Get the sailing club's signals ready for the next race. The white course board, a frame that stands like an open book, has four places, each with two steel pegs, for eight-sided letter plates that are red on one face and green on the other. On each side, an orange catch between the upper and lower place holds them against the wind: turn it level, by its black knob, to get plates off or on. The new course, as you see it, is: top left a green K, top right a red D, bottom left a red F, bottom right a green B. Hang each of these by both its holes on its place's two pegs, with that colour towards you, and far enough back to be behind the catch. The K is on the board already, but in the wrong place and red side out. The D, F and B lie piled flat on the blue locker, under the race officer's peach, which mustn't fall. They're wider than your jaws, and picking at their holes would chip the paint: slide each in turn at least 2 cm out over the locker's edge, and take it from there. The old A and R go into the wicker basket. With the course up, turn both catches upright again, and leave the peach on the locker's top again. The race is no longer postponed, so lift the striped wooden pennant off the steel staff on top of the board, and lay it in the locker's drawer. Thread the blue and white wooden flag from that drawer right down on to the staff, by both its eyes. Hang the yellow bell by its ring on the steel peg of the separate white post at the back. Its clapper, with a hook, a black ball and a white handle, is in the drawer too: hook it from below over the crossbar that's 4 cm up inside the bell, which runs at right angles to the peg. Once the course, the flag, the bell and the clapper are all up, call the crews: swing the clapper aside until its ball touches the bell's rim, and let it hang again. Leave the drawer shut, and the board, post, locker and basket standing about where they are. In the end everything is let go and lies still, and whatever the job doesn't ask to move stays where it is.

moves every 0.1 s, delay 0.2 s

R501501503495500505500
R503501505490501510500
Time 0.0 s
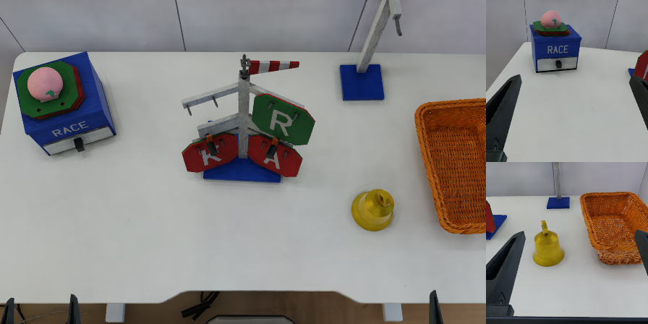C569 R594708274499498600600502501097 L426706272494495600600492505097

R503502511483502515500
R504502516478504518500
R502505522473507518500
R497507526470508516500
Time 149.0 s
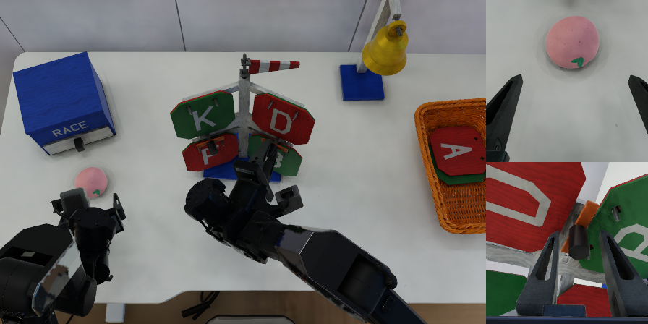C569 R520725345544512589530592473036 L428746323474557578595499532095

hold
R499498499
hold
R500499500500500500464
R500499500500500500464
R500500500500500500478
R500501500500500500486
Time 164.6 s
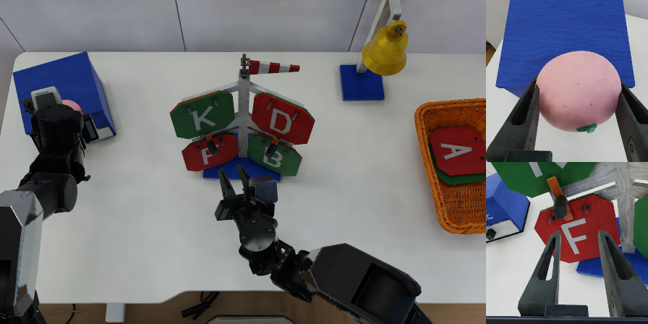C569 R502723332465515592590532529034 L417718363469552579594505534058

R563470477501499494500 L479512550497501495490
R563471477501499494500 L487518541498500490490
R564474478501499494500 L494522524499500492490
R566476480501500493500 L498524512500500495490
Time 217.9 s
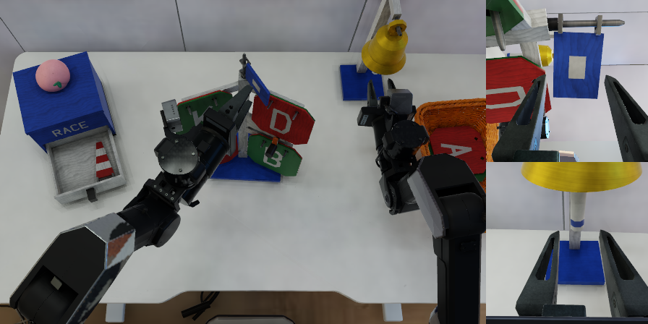C569 R577728383498507600600500502036 L507685350556500583502400499053

L459524481496498518500
L451538488494496525500
L448545490493495527500
L449545489494495526500
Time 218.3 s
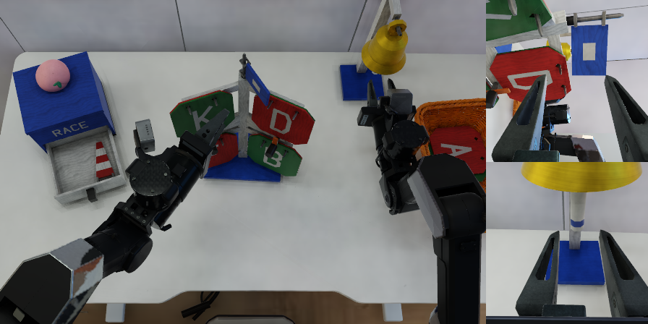C569 R577728383498507600600500502036 L495690341554512583520402501053

L449545488494496526500
L449546488493495526500
L448545489493495526500
L449545489493495526500
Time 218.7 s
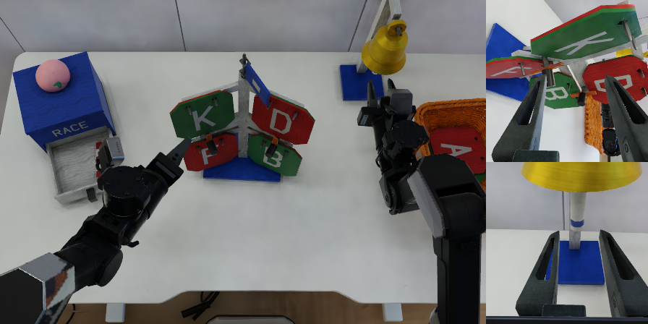C569 R577728383498507600600500502036 L479706337542534584551415509053

L449546490493495526500
L450547490493496527500
L449549491493496527500
L449549491493495527500
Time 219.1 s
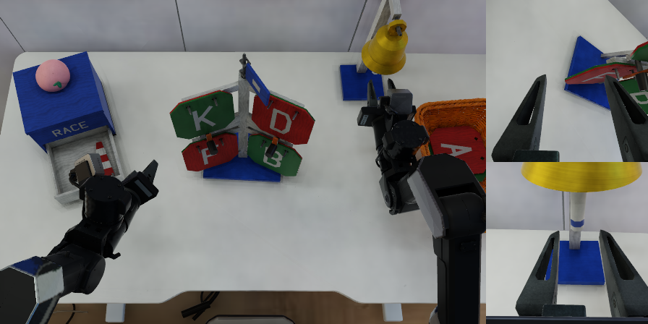C569 R577728383498507600600500502036 L457724332518555582581444520053

L451548489492495526500
L453547488492496525500
L460540491494496520500
L466535493495496516500
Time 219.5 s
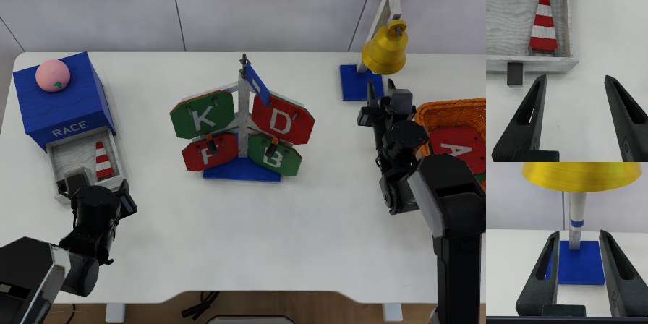C569 R577728383498507600600500502036 L438741329491563577594480528053

L478524506497498509500
L485518516497498503500
L488508529
L488502537
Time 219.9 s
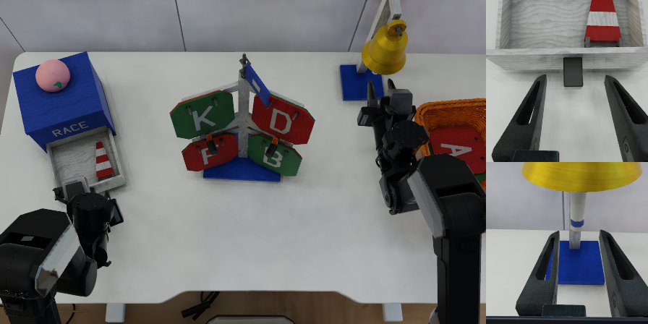C569 R577728383498507600600500502036 L427753329476564573595500531053

L487499540
L487499541
L487498541
L487499540
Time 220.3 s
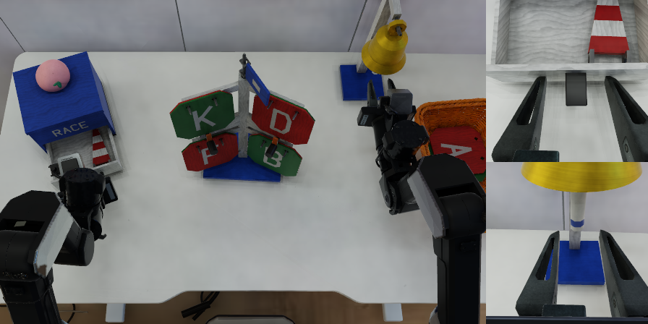C569 R577728383498507600600500502036 L423755339476565572595500532053

L489499534
L491499529
L493498522
L494499518
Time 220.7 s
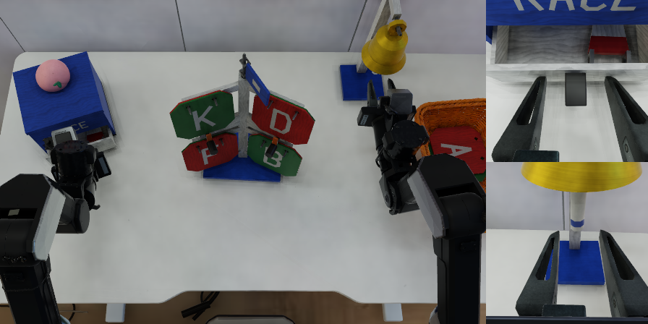C569 R577728383498507600600500502036 L418755353475565572595500532053

L497499510
L498499505
L499499502
L499499502
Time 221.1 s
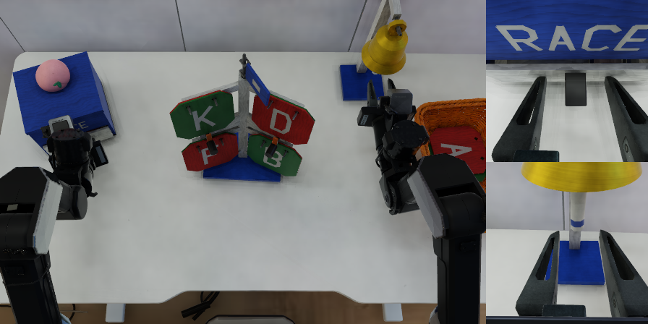C569 R577728383498507600600500502036 L416755359475565572595500533053

L500499502
L500499502
L500499502
L500499501
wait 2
